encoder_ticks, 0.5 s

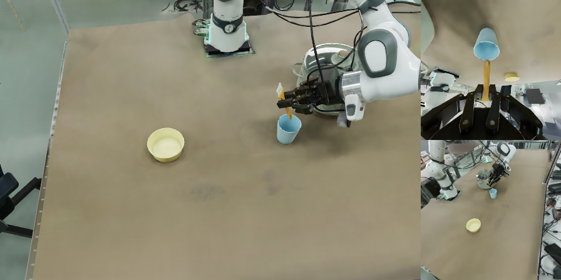R joints 28 35 -2 -90 -27 77 -27, 488 91 182, -40 -70 -58, 87 -50 0, 14. Camera 1159 -229 989, -57 8 -82, 14 99 0
2370,2443,2025,1026,1743,2926,1739,14

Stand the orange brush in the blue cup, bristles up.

2362,2496,2032,1017,1745,2982,1767,0
